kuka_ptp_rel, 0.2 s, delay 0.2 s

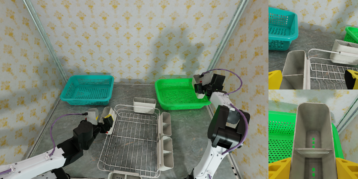R joints -21 115 90 -8 -14 -21, 555 -467 184, 85 -6 -52, 5 -98 19, 51. L joints -38 60 22 22 -26 -25, 296 142 189, 94 -23 -24, -16 -94 29, 78. Camera -100 -41 810, 70 2 -72, 3 -100 0

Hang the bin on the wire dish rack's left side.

R: PTP_REL {A1 0.91, A2 -3.12, A3 -2.78, A4 1.54, A5 0.82, A6 -0.81}
R: GRIP(10.5)
L: PTP_REL {A1 -0.34, A2 1.15, A3 4.00, A4 -4.85, A5 0.62, A6 -2.52}
L: GRIP(90.4)
